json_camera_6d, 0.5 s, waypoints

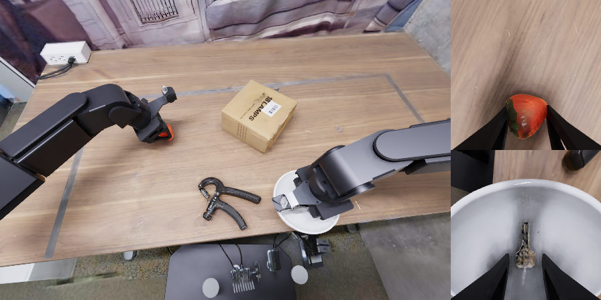R 187 116 458, -1 49 87, -32 -83 46, 37. L -174 -54 573, 34 25 91, 54 74 -41, 42. Base. Camera 501, 0 -49 -87
{"right": {"position": [0.187, 0.116, 0.458], "rotation": [-0.946, 0.279, -0.165, -0.324, -0.826, 0.462], "gripper": 0.037}, "left": {"position": [-0.174, -0.054, 0.573], "rotation": [0.768, -0.630, -0.114, 0.542, 0.735, -0.406], "gripper": 0.042}, "base": [0.000, 0.000, 0.000]}

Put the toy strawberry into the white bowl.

{"right": {"position": [0.188, 0.112, 0.443], "rotation": [-0.949, 0.274, -0.155, -0.314, -0.809, 0.497], "gripper": 0.038}, "left": {"position": [-0.170, -0.050, 0.564], "rotation": [0.769, -0.635, -0.073, 0.553, 0.719, -0.422], "gripper": 0.027}, "base": [0.000, 0.000, 0.000]}
